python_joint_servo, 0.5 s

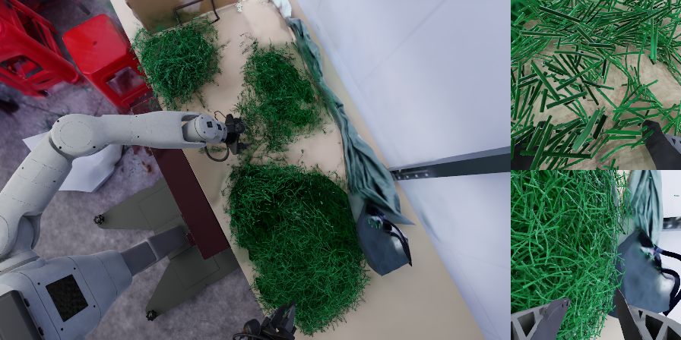R joints -16 5 17 -117 7 13 40, 481 -336 262, 73 18 -66, 67 1 75, 36. L joints 11 -57 21 -57 -101 25 3, 651 192 24, 57 -21 -80, -34 -94 1, 65. Camera 565 -10 1029, 4 7 -100, 86 -51 0
right.servo_j([-0.283, 0.083, 0.298, -2.036, 0.122, 0.225, 0.698])
right.gripper.move(0.036)
left.servo_j([0.195, -0.995, 0.374, -0.997, -1.770, 0.430, 0.061])
left.gripper.move(0.065)

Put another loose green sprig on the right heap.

right.gripper.move(0.037)
left.servo_j([0.219, -1.043, 0.377, -0.918, -1.764, 0.423, 0.030])
